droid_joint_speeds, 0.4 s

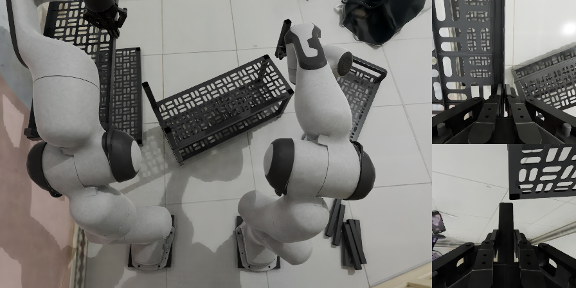R joints -44 4 34 -121 68 152 44, 668 -302 341, 70 34 -63, -43 90 2, 21. L joints 3 5 3 -76 -1 81 -44, 561 279 531, -1 0 -100, 9 -100 0, 4. Camera -50 -39 1190, 35 0 -94, 1 -100 1

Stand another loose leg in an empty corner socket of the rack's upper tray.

[0.05, 0.16, 0.08, 0.05, 0.21, 0.13, -0.23, 1.00, 0.00, 0.00, 0.00, 0.00, 0.00, 0.00, 0.00, 1.00]
